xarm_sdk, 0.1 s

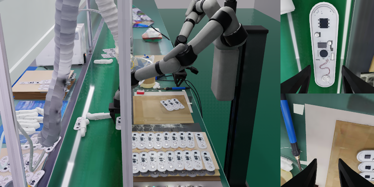R 205 -181 73, 9 -14 -99, -13 98 -15, 32. L 533 176 10, -1 -1 -100, -100 0 1, 48. Camera 462 1735 823, -2 -92 -39, -100 2 0
right.set_servo_cartesian([205.0, -181.4, 72.9, -171.1, 4.0, -171.6])
right.set_gripper_position(298)
left.set_servo_cartesian([533.1, 176.0, 9.8, 179.5, -0.4, -90.2])
left.set_gripper_position(449)

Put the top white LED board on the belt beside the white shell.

right.set_gripper_position(303)
left.set_servo_cartesian([520.7, 189.5, 43.4, 179.9, 0.2, -89.8])
left.set_gripper_position(459)
